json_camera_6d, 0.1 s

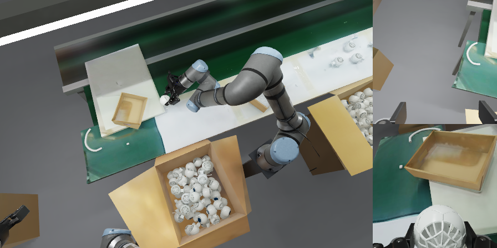R -125 -140 1360, -66 53 53, -28 -83 49, 61. L -589 310 776, -28 -11 95, 81 -56 17, 87. Camera 1379, 0 -31 -95
{"right": {"position": [-0.125, -0.140, 1.360], "rotation": [-0.698, -0.176, -0.694, -0.275, -0.829, 0.487], "gripper": 0.061}, "left": {"position": [-0.589, 0.310, 0.776], "rotation": [-0.516, -0.821, -0.244, 0.810, -0.560, 0.174], "gripper": 0.087}}

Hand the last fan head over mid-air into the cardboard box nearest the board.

{"right": {"position": [-0.147, -0.051, 1.288], "rotation": [-0.568, -0.166, -0.806, -0.464, -0.744, 0.480], "gripper": 0.020}, "left": {"position": [-0.589, 0.310, 0.776], "rotation": [-0.516, -0.821, -0.244, 0.810, -0.560, 0.174], "gripper": 0.087}}
